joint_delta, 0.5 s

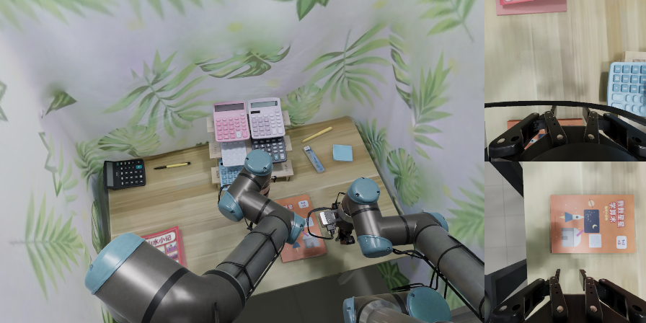R joints 82 -107 146 -129 -90 85, 297 -212 57, 0 1 -100, 100 -6 0, 42. L joints 43 -77 115 -128 -90 48, 442 27 71, 1 0 -100, 100 -9 1, 58. Camera -23 191 1201, 50 -13 -86, -25 -97 0

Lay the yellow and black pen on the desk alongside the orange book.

R477483481537500449499 L526463488548500526501
